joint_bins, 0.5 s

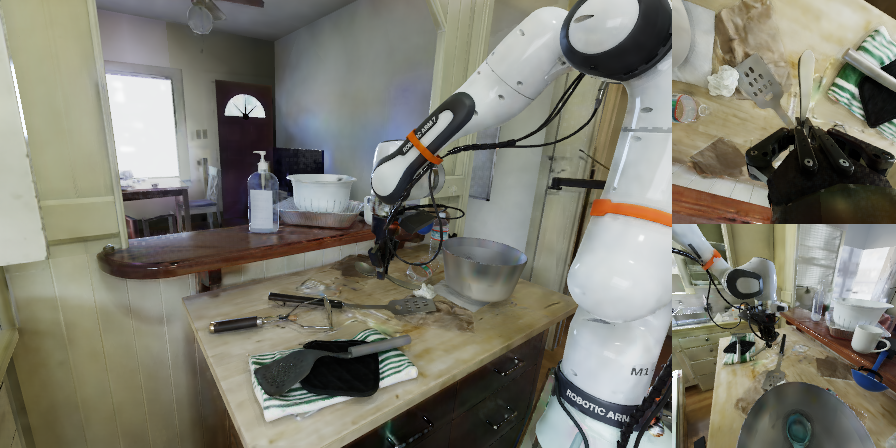R joints -9 -2 1 -140 0 139 -16, 476 -70 128, 0 0 -100, -12 99 0, 8. Camera 16 638 488, 64 -72 -26, -74 -67 3

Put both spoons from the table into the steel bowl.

109 116 115 144 129 86 138 0
